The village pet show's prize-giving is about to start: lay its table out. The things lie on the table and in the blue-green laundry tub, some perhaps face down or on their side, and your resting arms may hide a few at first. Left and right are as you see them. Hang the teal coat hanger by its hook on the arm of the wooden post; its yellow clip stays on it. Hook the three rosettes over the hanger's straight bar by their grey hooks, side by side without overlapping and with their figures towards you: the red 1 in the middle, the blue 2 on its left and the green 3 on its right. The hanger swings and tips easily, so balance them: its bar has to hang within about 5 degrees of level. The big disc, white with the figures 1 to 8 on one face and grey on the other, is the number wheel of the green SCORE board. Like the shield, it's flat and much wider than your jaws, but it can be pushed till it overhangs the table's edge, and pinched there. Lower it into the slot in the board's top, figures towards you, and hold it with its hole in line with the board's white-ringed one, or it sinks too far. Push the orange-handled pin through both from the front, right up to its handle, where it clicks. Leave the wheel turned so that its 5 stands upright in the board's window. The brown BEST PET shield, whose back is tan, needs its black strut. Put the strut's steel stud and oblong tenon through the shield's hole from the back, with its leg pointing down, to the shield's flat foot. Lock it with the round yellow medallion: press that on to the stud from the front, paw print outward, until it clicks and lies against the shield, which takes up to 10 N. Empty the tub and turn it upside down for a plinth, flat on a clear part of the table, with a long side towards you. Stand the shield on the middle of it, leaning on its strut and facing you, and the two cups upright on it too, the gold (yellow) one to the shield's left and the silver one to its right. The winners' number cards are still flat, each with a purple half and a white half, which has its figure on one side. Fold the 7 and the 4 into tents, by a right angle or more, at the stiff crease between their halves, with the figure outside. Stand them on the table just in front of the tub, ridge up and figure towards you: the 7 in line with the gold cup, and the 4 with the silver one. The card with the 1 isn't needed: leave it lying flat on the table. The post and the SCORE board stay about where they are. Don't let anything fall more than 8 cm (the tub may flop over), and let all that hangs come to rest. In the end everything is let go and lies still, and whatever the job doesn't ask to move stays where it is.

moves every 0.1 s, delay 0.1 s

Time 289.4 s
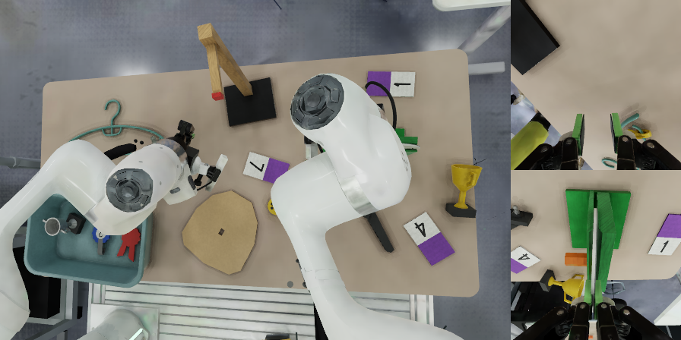C578 R533679274537593497505501600005e536592163 L418696282489593535460528413033e358594171

R494500500499500487495 L462501508496491502500
R496500501499500491495 L476500505497495501500
R497499501500500492495 L479501502497495501500
R496499501500500490495 L473501504496493501500
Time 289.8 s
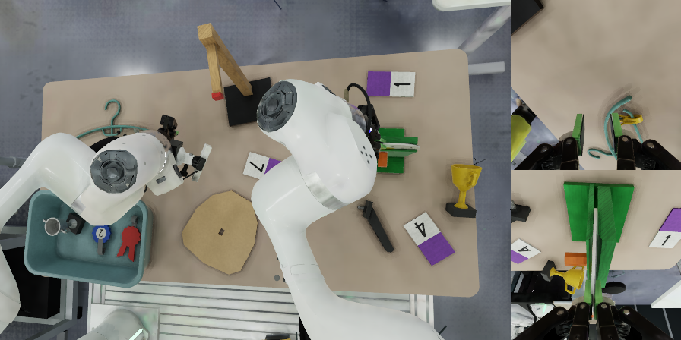C578 R532680274550587496506501600005e531594166 L407697283483594529468523408033e356594172

R494500501500500486495 L461502508496491502500
R495500501500500491495 L477501506497495501500
R498500501500500493495 L481501503497495501500
R497500501500500491495 L473502504496493501500
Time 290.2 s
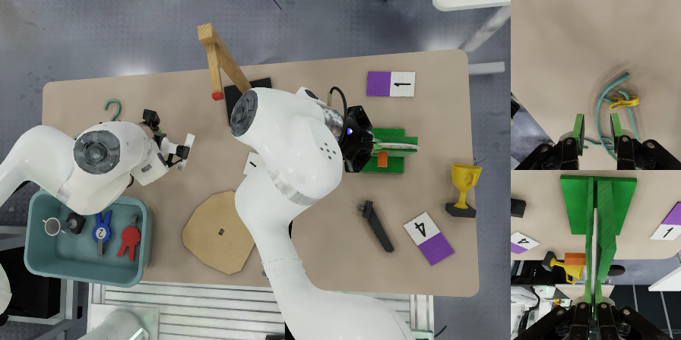C578 R530680274561579496506501600005e527596168 L396698286479595524476518405033e355595173

R494502501499499486495 L461502508496491502500
R495501501499500491495 L477502506498495501500
R499498501 L481501504498495502500
R501497501 L474500504497493502500
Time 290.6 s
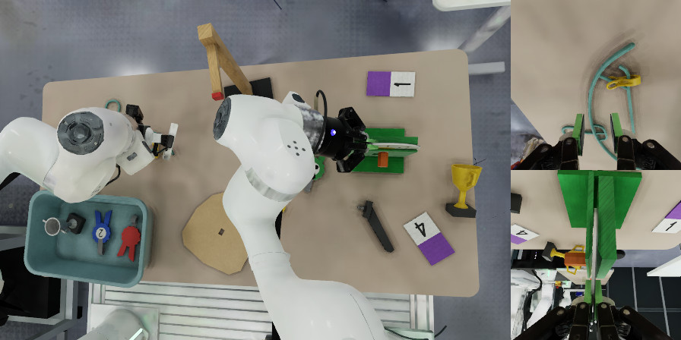C578 R528681274572569495506501600005e521600171 L384699288475595517485514402033e353595175

L461501509496492503500
L477503506497495501500
L481502504497495502500
L474500504497493503500
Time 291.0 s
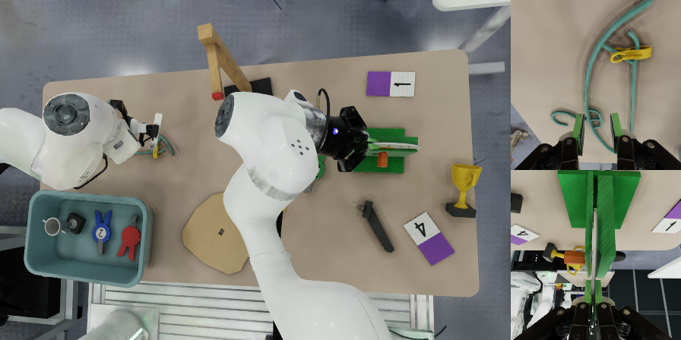C578 R529681274571571495506501600005e522599171 L373699290470595510495509401033e352597178

L461501508497491503500
L477502506498495501500
L480502504498495502500
L474500504498493503500
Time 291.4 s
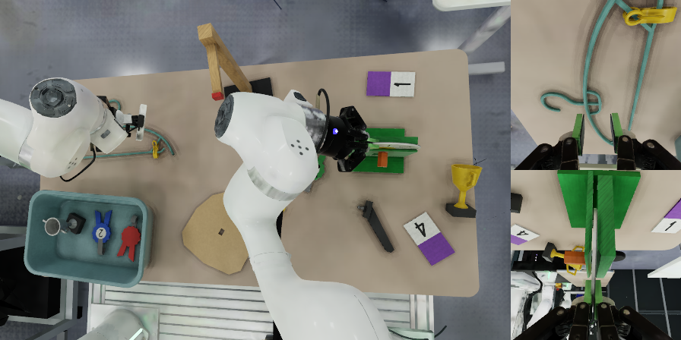C578 R529681274571571495506501600005e522599171 L361700292466594503504505400033e350599182

L464501508497492504500
L477502507498495502500
L485501504498496502500
L485499502499496502500
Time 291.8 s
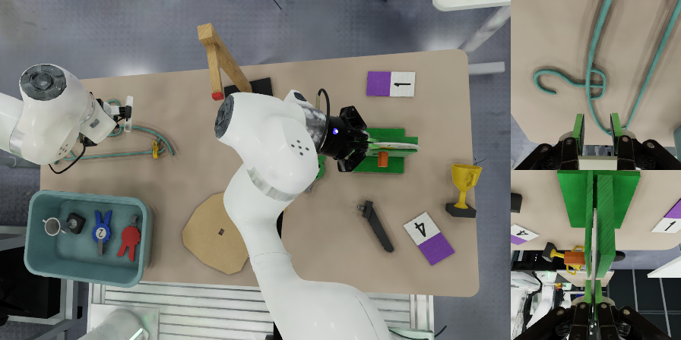C578 R529681274571571495506501600005e522599171 L351701294462592497513502401033e349602186

L481500503499496502500
L486501504499497501500
L490501502499498501500
L491500502499498501500
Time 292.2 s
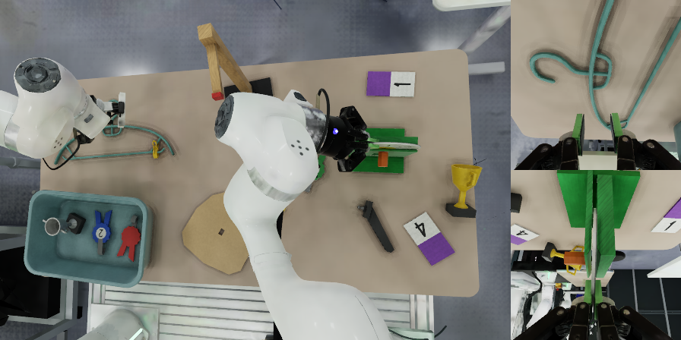C578 R529681274571571495506501600005e522599171 L345701294460592494517501401033e349603187

L491500501500498501500
L492500502500498501500
L492500502500498501500
L492500502499498501500
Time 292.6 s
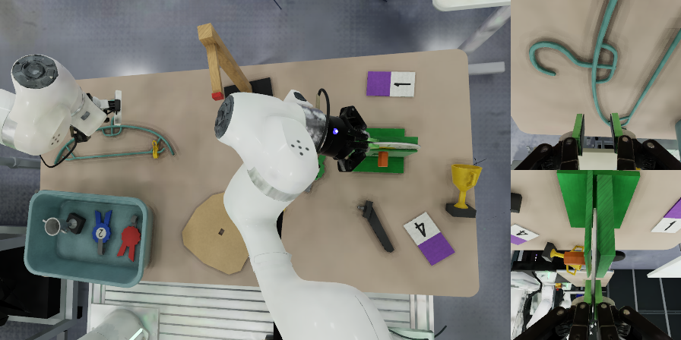C578 R529681274571571495506501600005e522599171 L342701295459591492520500402033e348604189

L495500501
L498500500
hold
hold
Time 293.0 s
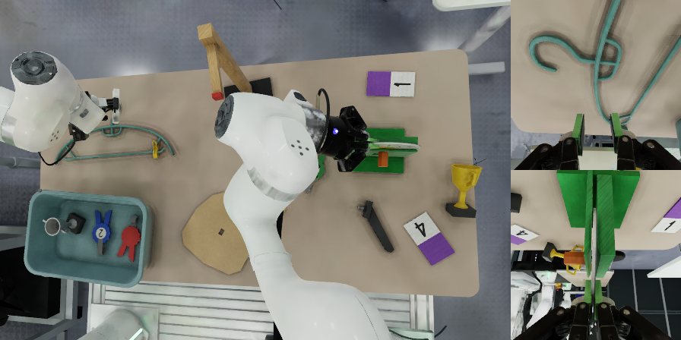C578 R529681274571571495506501600005e522599171 L340701296458590491521500402033e348605190

hold
R500500500500500500525 L496514499501500500500
R500500500500500500525 L493529498502500500500
R499500499500500500524 L494525499
R500502499500500500514 L496518500502500500500
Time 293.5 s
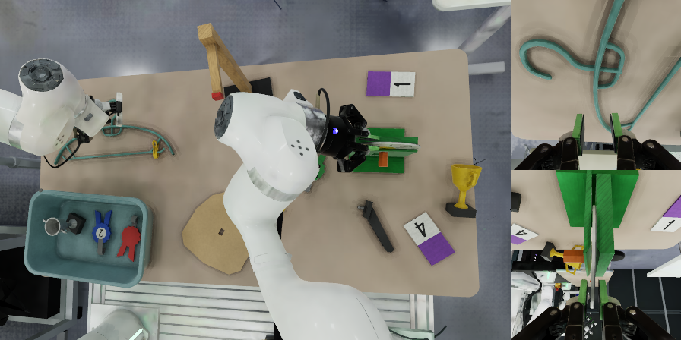C578 R529680275571571496506501600021e522599171 L339708295458590492521501402033e348605190

R500502499500500500505 L497513500
R495495500 L497515499
R490490501 L498510500
R488488500 L499500502
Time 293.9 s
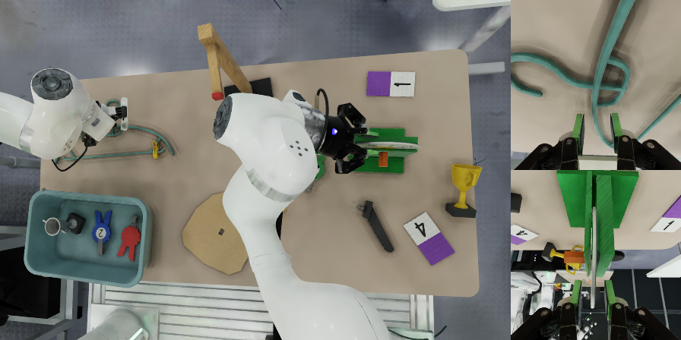C578 R528680274571571496506500600030e522599171 L337714294458591493521502402033e347606191

R490492500 L499499500
R493495501 L499502499
R494495501 L499502500
R494495500 L499502501
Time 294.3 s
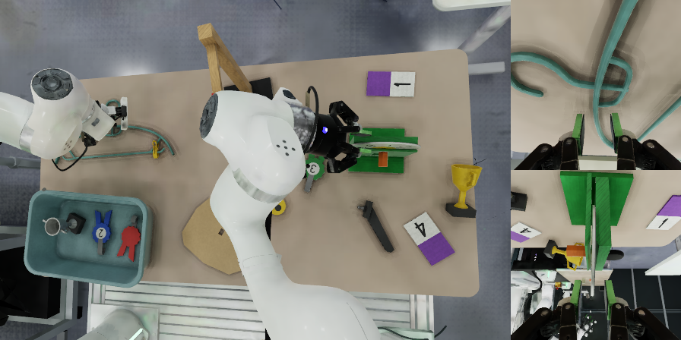C578 R524676275571571496505500600030e521600171 L337715295458591493521502402033e347606191

R494496500 L499502501
R494496500 L499502500
R495497500
R497498500
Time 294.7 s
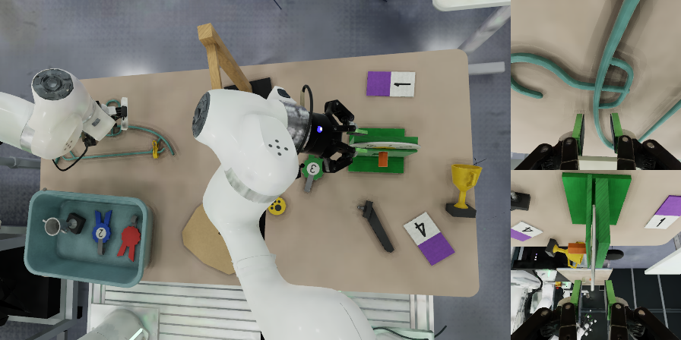C578 R522674275571571496505500600030e520600171 L337715295458591493521502402033e347606192

hold
hold
hold
hold
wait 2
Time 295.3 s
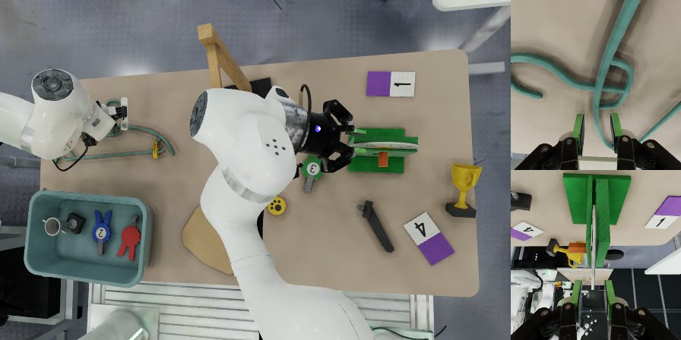C578 R521673275571571496506500600030e520600171 L337715295458591493521502402033e347606192

hold
R503507490505505504520 L500500500501500501466
R506513479509510509520 L500500500501500501466
R509517472511511512517 L501500500500500500468
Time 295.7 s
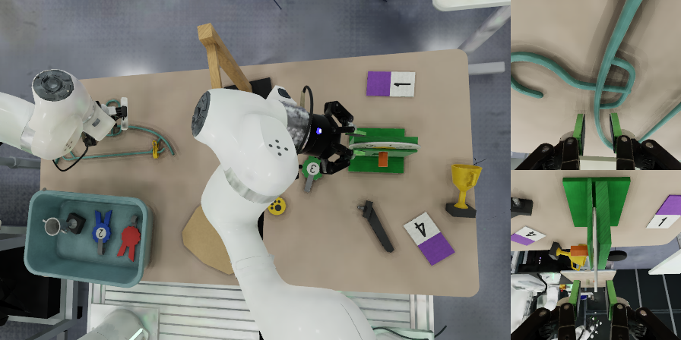C578 R521674274570572495509498600033e520600171 L337715295458590494521503402032e347606192

R509516472511511512507 L500500500500500500478
R507518474511512511500 L500500500500500500487
R508520472509513511500 L501500500500500500494
R508519475509512512500 L501490500500500500495
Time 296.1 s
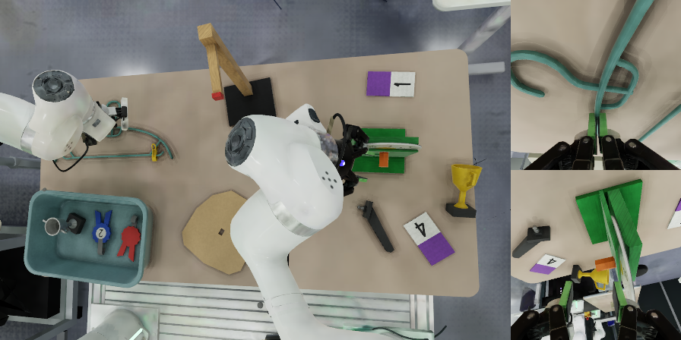C578 R525681262554584496531485594050e533591159 L337715295458590494521503402005e347606191

R506515474509513512500 L500480500500500500495
R506516473508513512500 L500473500
R507517473507513512500 L501474499
R506515478506512510500 L503474494503499502495
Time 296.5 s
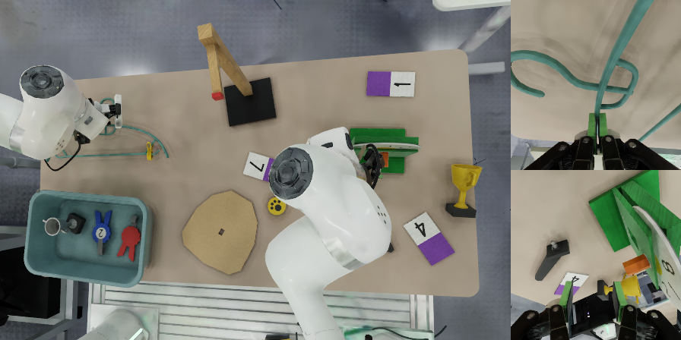C578 R528687253540592497549482585050e544588150 L337708295457590494521504402005e347604189

R505512481505510508500 L505469489508499504495
R502511484504509507500 L506465484510499505495
R501508489503505505500 L504479488507499503495
R503507489502506505500 L504482491507499503495
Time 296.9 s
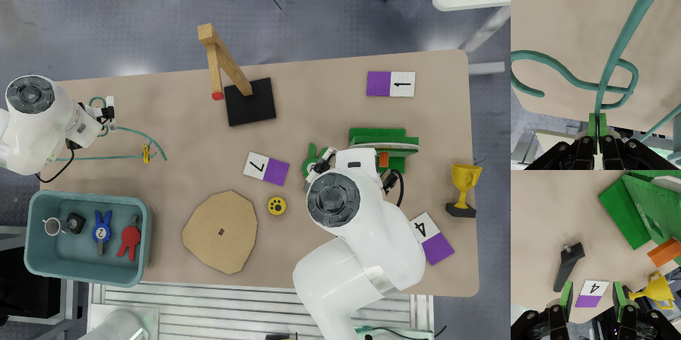C578 R530692244527596498565484574050e553587142 L339694291453588502522514403005e349597179

R502509486503508506500 L507479492509498503495
R504511482503510508500 L511467485511498504495
R503507487503506506500 L506476488506499503495
R503507488502505505500 L507483491506499503495
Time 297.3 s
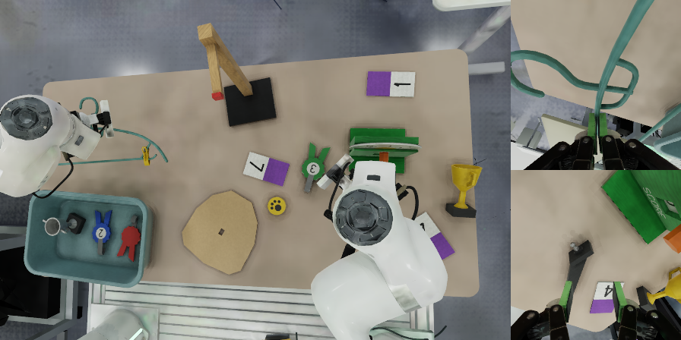C578 R532695239518598498574487566050e558587136 L342684287449585511523526406005e349592169

R502509487502508506500 L511482492508499503495
R504512482502510508500 L517470487511499504495
R503507488502506506500 L510478487507499503495
R501506489501506505500 L510484491507499503495
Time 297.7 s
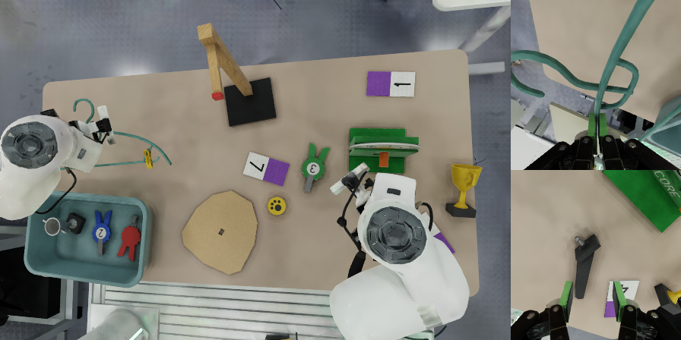C578 R533698234509600499582493557050e563588131 L348675283445581520523538410005e350589160

R501509487501508506500 L515483493509499502495
R504511482502509508500 L523472487511499503495
R503507487502506506500 L513480488507499502495
R499503495501502502500 L512486492507499503495
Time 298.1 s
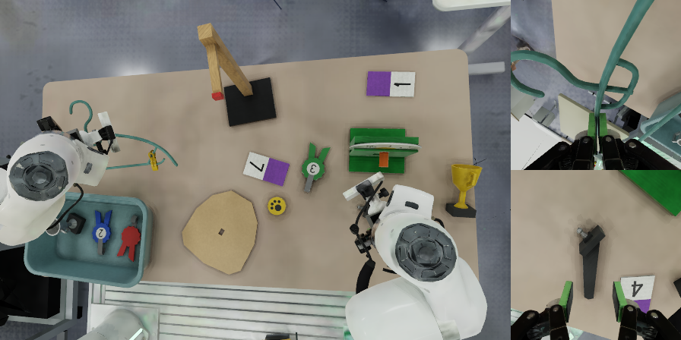C578 R535702229501600500588499547050e566589126 L354666279442576529523549416005e350587152

R497501501 L518486494509499502495
R498501500 L527476488511499503495
L516482489507499502495
L515488493507500502495
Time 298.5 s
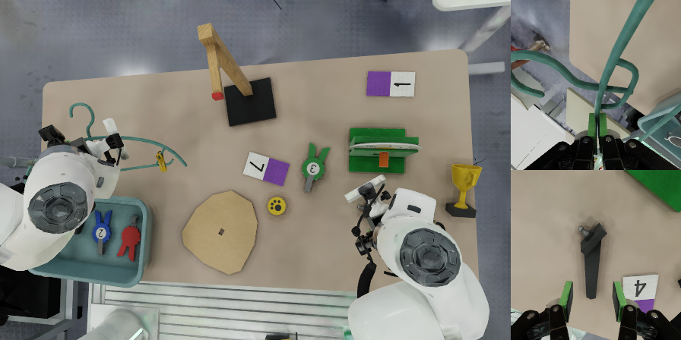C578 R534702228500600500589500546050e567589125 L362659275439571537522559423005e350586147

L521488495509500502495
L531481489512500503495
L518485490507499502495
L516490494507499501495
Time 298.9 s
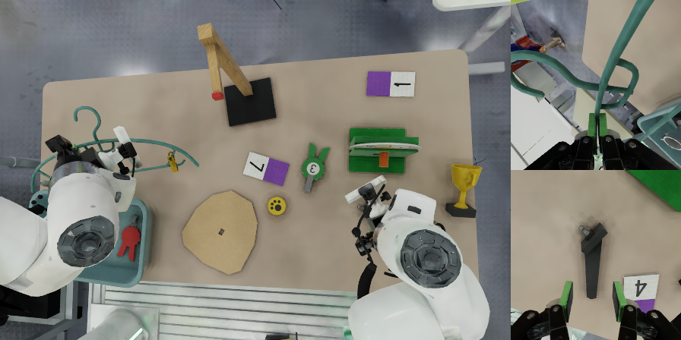C578 R534702228500600500589500546050e567589124 L372653272437564545520569431005e351586143

L522490497509499501495
L536485492512501502495
L522490494507500501495
L518492498507500501495
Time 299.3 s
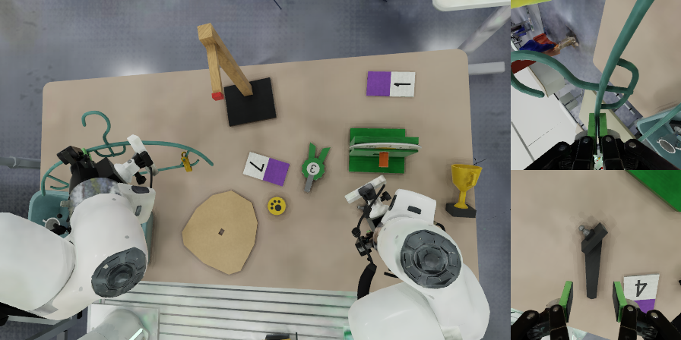C578 R534702228500600500589500546050e567589124 L382648269436557553519578440005e353586142

L524491499509499501495
L539489494512500502495
L524493495507500501495
L520495500507500500495
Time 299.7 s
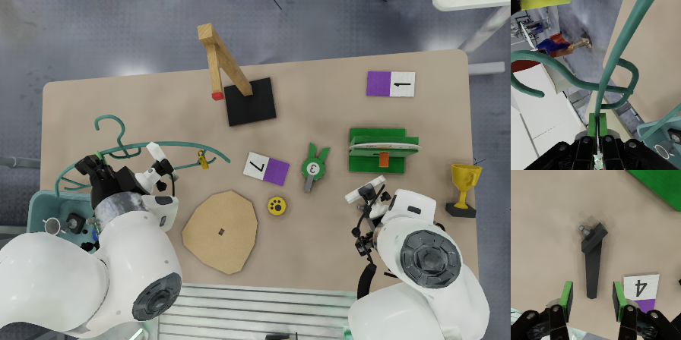C578 R534702228500600500589500546050e567589124 L393645267436549559518585450005e355586144

L525494501509500500495
L539493497512501501495
L525497497507500501495
L521498501507501501495
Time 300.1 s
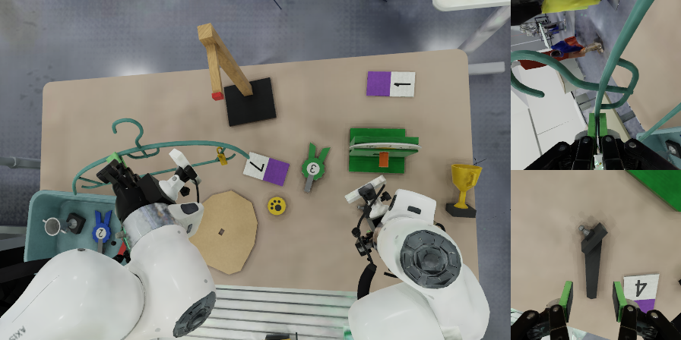C578 R534702228500600500589500546050e567589124 L403643266436541565517590460005e358587147

L527497503509501500495
L540498500512502501495
L525499500507500501495
L521500505507500500495
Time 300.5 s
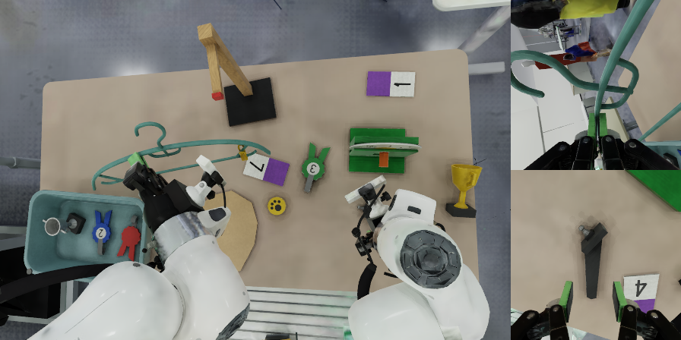C578 R534702228500600500589500546050e567589124 L415642266437532571515595472005e363589154

L527500506509501499495
L539503505512502500495
L525504502508501500495
L520504508507501500495
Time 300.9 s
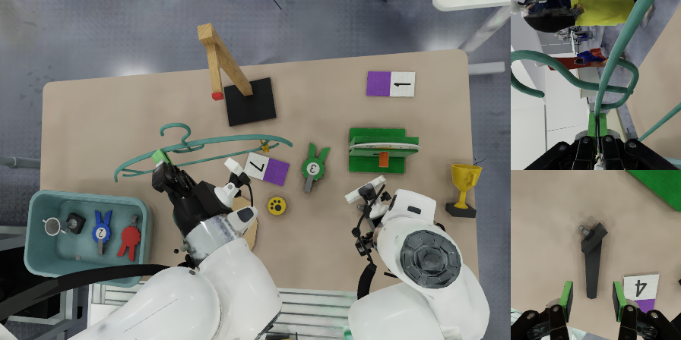C578 R534702228500600500589500546050e567589124 L427643268438522575515597483005e370593161

L525504512509502499495
L534510513510503500495
L523510509507501500495
L512504511506501500495
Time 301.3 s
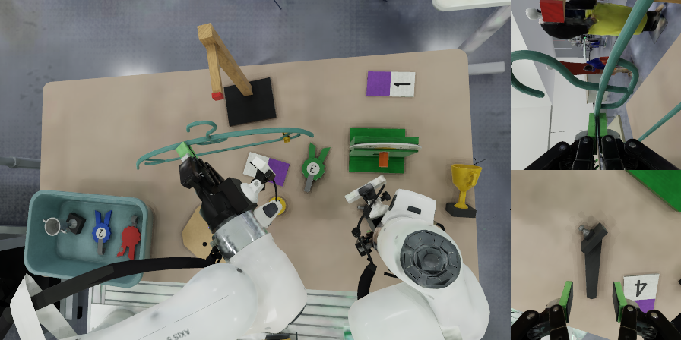C578 R534702228500600500589500546050e567589124 L437647272441513579515599494005e376599167

L509502512506501499495
L511509512505502500495
L510509510504501500495
L507503508504501500495
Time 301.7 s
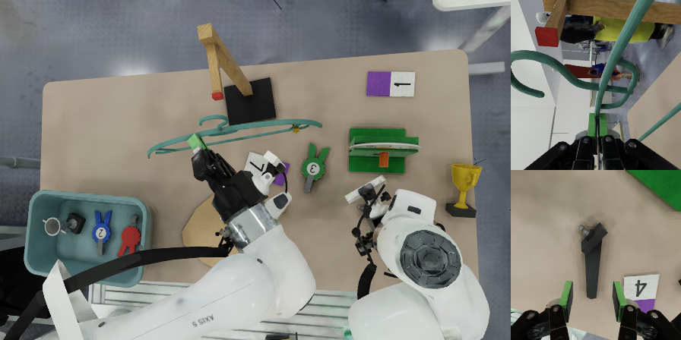C578 R534702228500600500589500546050e567589124 L441649276442508581515599501005e380603171

L506502506503501500495
L505504505503501500495
L504503505
L505502505502500499495
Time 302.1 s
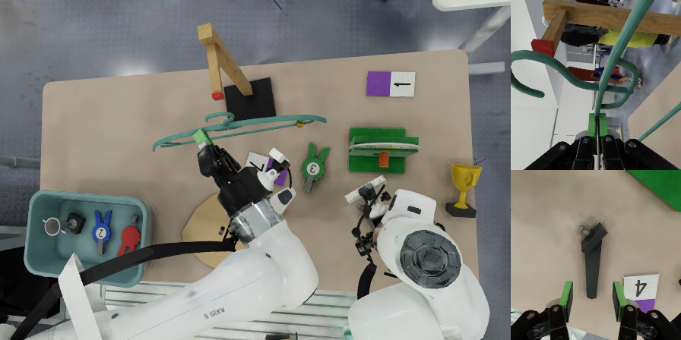C578 R534702228500600500589500546050e567589124 L443651279443505582515599505005e382605173

L505503505503500499495
L504502504
L502501502
hold
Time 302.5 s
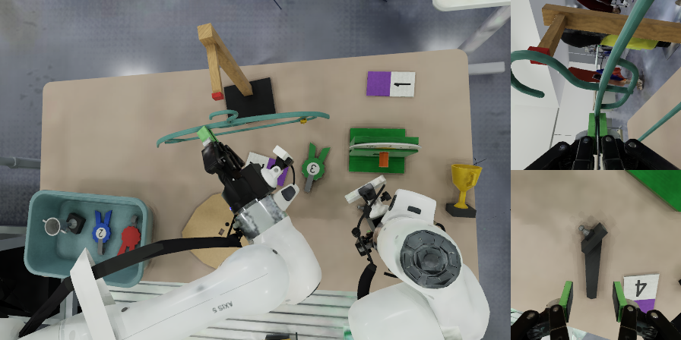C578 R534702228500600500589500546050e567589124 L444652280443503582515599507005e383606174

hold
hold
hold
R500513501 L499499512500499498495
R500524501 L499499521500498497495
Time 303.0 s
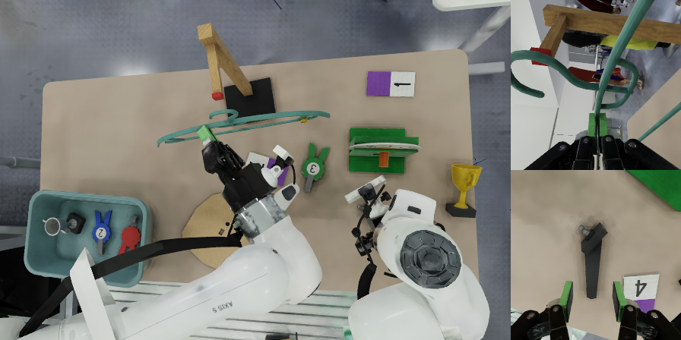C578 R534702228500600500589500546050e567589125 L444652281443503582516598508005e384607175

R500528501 L499500525500498496495
R500520502 L500502520
R500512502 L500501514
R500511501 L499500513
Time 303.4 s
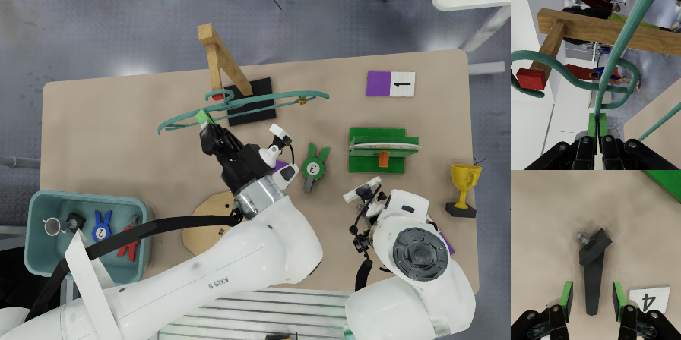C578 R534711228500600500589499546050e564588129 L443651289442505581519598508005e385610178

R499510501 L499501512
R499508501 L500501510
R499505501 L501501505
R499505501 L501503503
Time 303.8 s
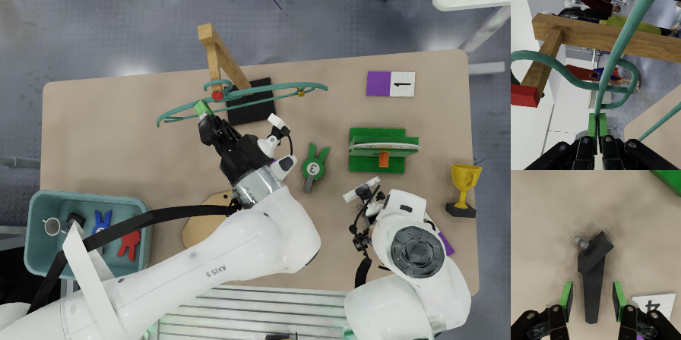C578 R534714228501600501589499546050e563588131 L442651293442505581519598508005e385611179

R499505501 L501506502
R499506501 L501508502
R499506500 L500508502
R499503500 L500504502
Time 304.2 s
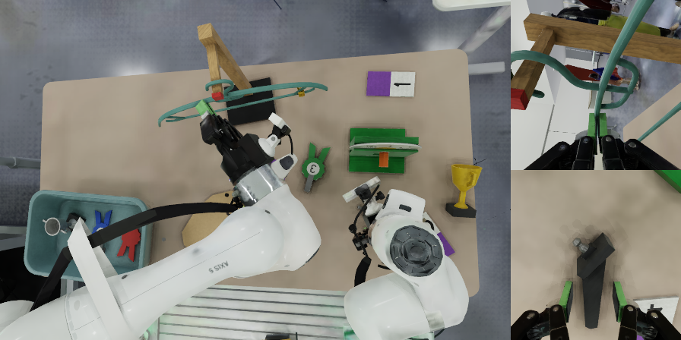C578 R534716228501600500589499546050e562587133 L442654293442505581519598508005e385612180

L501502501
L501502501
hold
hold
hold
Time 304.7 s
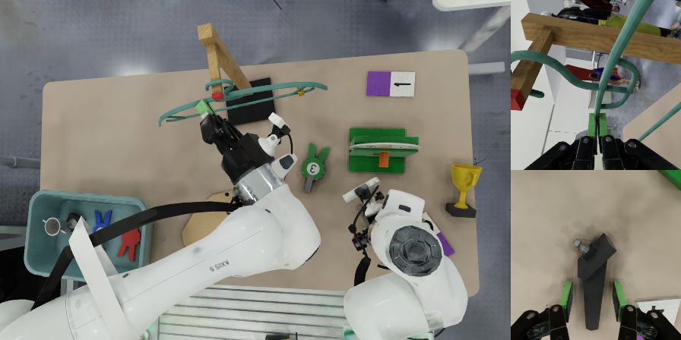C578 R534717228500600500589500546050e562587133 L442654294442505581519598508005e385612180

hold
hold
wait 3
R500500500500501501460 L500501500500500500531
R500500500500501501460 L500501500500500500531
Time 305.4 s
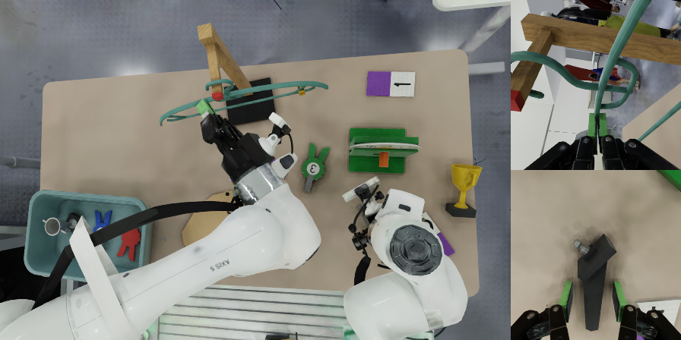C578 R534717228500600500589500546049e562587133 L442654294442505581519598508005e385612180

R500500501500500500460 L500501500500500500530
R500500500500500500463 L499496499501500500521
R500500500500500500473 L499496499500500500512
R501501500500500500478 L499498499
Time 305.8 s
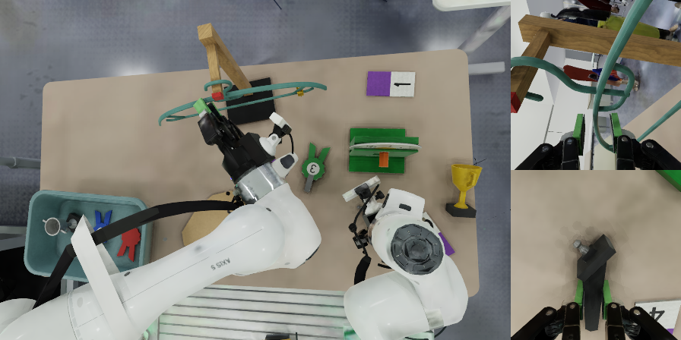C578 R534717228499600500589500546023e562587134 L443655294442505581520598508034e385612181

R501501500500500500478
R501501500500500500478
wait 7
L501500485
L502500470
L502499464
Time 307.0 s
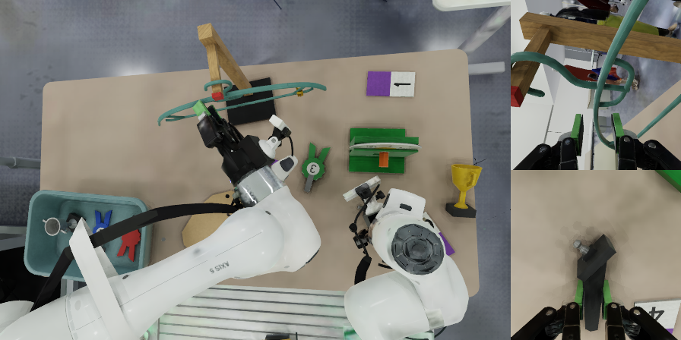C578 R534717228499600500589500546023e562587133 L443655291442505581519598507036e385611179

R500494500 L491490475498500496500
R500487500 L479483486494499491500
R500481500 L474477489491499489500
R499479499 L474483483491500489500
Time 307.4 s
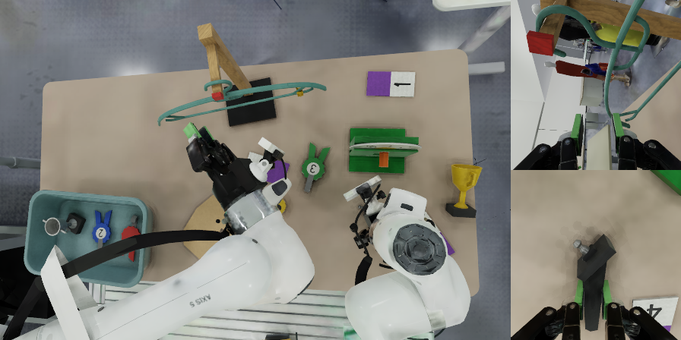C578 R534715229499600500589501546023e563587132 L438649281442514580527596503036e379602172

R500481499 L474494480492500490500
R499482499 L471497481492499490500
R494488502500506500490 L470496480492499489500
R489495503500511500490 L471499479492499489500
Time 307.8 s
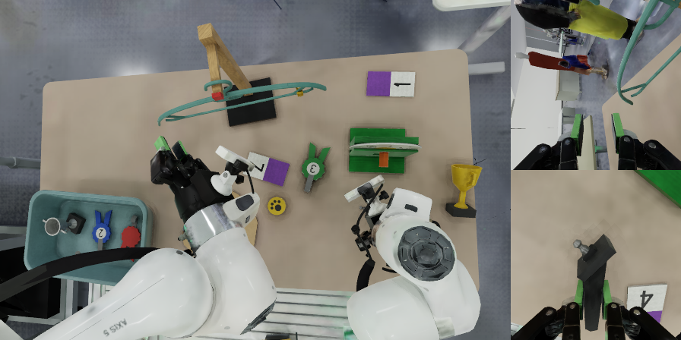C578 R534709229499600500589501546023e565588128 L429646274444530577540592494036e368593161

R486500504500512500490 L470502479492499490500
R486500505500513499490 L471504481491498490500
R487498505500513500490 L471505481491498490500
R487498505500513500490 L471506481492499490500
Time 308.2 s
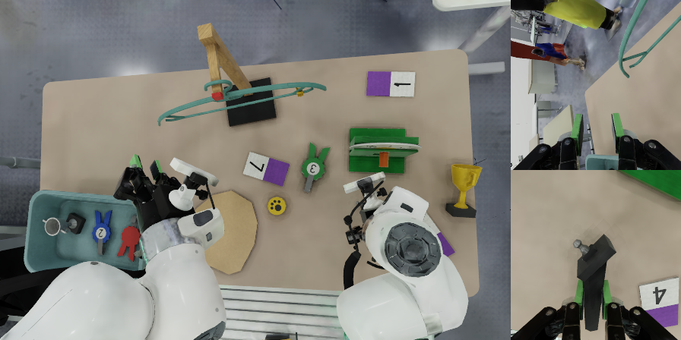C578 R530708230500600500596500530023e562588130 L417645265448547571554583485036e358587147

R487499505500513500490 L471508480492499490500
R486499505500513500490 L472510480491498489500
R485499505500512500490 L473512481491497490500
R486499505500512500490 L474514482491498490500
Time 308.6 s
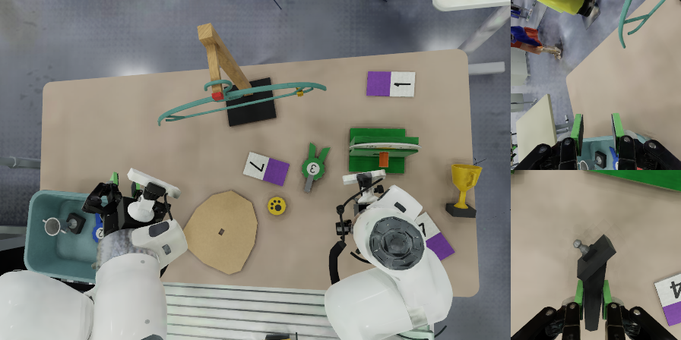C578 R524708232500600500600500509023e559587133 L403649255455564562567570477036e349586131

R487499504500513500490 L474516481491498490500
R487499505500513500490 L474516481491498490500
R487498505500513500490 L476518482491497491500
R486499505500513500490 L479520482491497490500
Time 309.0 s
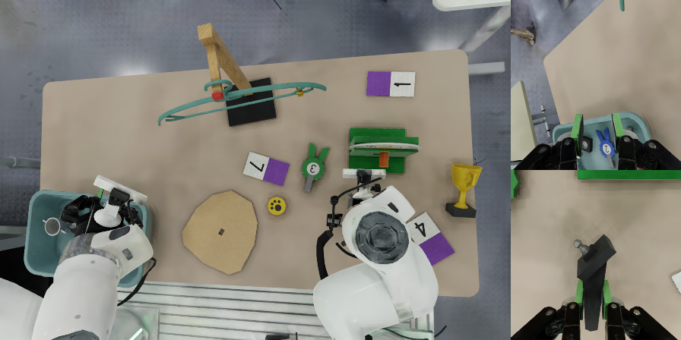C578 R520709233500600500599500490023e556586136 L392656247462577551577557472036e342586122

R486499505500512500490 L479522484491498490500
R486499505500513500490 L479523485491498490500
R486498505500513500490 L480525485491497491500
R486499504500512500490 L482526486491497491500
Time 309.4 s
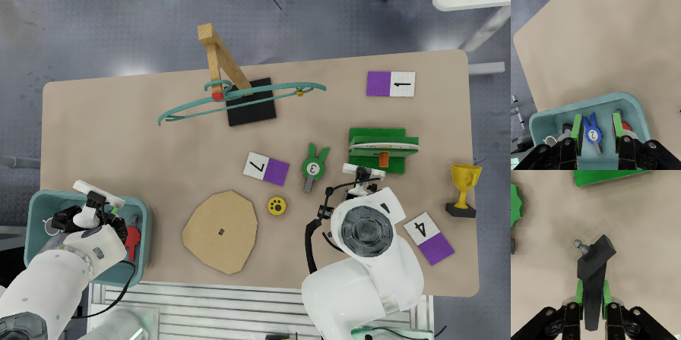C578 R515709235500600500596500471023e552586139 L383665240472588539586541469036e337588117

R486499504500513500490 L484528488491497491500
R486499505500513500490 L485529488490497491500
R486498505500512499490 L487530490490497491500
R491503503500507500490 L490531492491496491500
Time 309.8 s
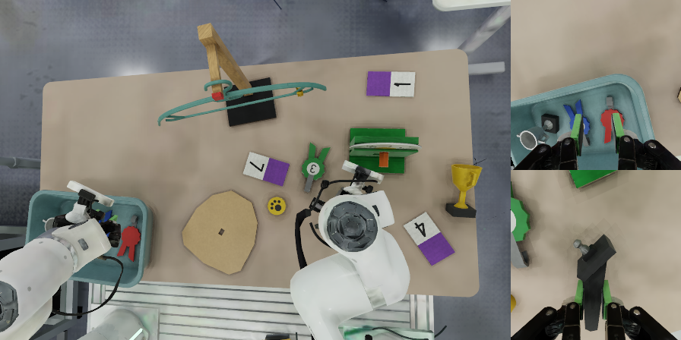C578 R510710237500600499588499453023e550586141 L376677235481595525592526470036e333588116

R496508501 L492533494491496492500
R499509500 L494531495491497493500
R499505500 L497518498494499495500
R498503500 L498514499495499496500
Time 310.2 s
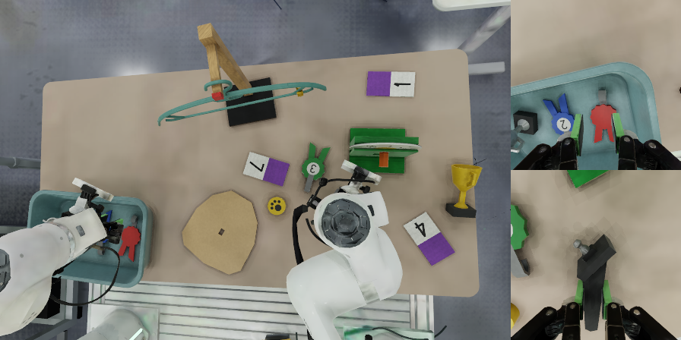C578 R509713237501600499587499450023e548587144 L372690232491599512595512472036e332588120

R498503500 L499515498495498496500
R498504500 L498518499495498496500
R498503501 L500513501497499497500
R498501501 L501509500497499498500
